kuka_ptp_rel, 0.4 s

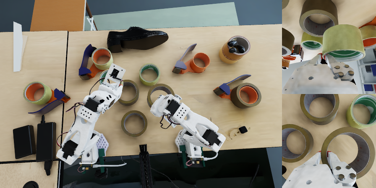R joints -54 -29 18 80 -90, 126 -57 96, 21 20 -96, 73 -69 2, 9. L joints 29 -33 19 61 93, 196 82 141, 58 -35 -74, 52 85 1, 3. Camera 6 14 696, 26 -3 -96, -5 -100 2

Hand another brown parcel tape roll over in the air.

R: PTP_REL {A1 10.21, A2 0.32, A3 -3.87, A4 4.68, A5 2.28}
R: GRIP(0.0)
L: PTP_REL {A1 10.62, A2 8.63, A3 -10.38, A4 1.15, A5 0.47}
L: GRIP(0.0)
